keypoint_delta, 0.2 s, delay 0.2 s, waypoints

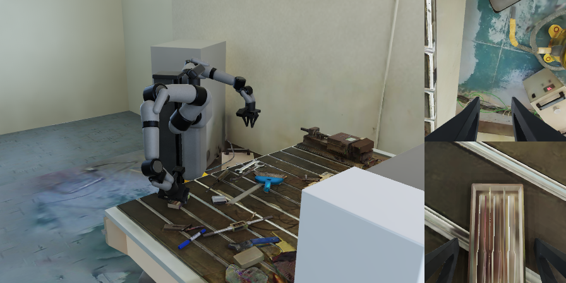R -145 804 1491, 20 81 55, 94 0 -35, 74. L 208 681 2129, 0 100 -1, -78 1 62, 31. Base. Camera 822, 0 34 94, 100 0 0

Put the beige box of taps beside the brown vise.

R500504502540500485462500514 L500500501496500501504500495 B500500500
